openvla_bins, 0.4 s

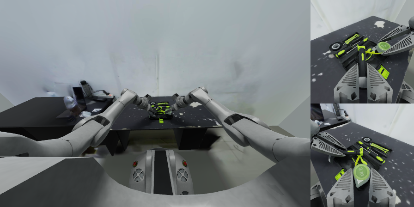R 129 73 870, -45 40 80, 71 -39 59, 68. L -11 78 876, 48 38 79, 71 36 -61, 30. Base. Camera 616, -2 -84 -55

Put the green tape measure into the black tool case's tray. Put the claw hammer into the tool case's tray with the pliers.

125 142 136 128 127 129 184 133 140 140 129 127 129 103 128 128 128
